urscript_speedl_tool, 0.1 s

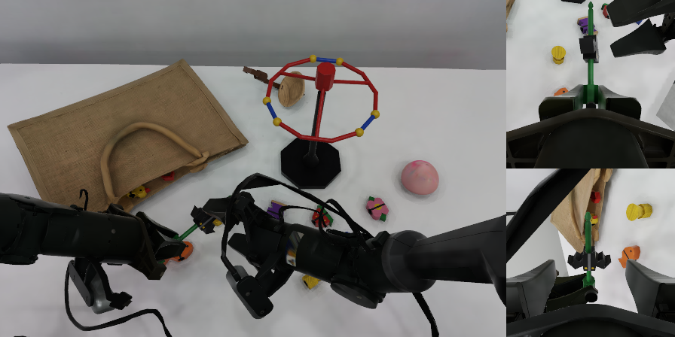R -54 561 262, -76 45 48, 37 89 -25, 76. L -134 582 242, 59 77 22, 60 -25 -76, 17. Camera 698, -2 84 54, 100 2 0

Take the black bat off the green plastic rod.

speedl(in_tool([0.000, 0.000, 0.000, 0.00, 0.00, 0.00]), a=5) # right
rq_move(57) # right
speedl(in_tool([0.000, 0.000, 0.000, 0.00, 0.00, 0.00]), a=5) # left
rq_move(253) # left
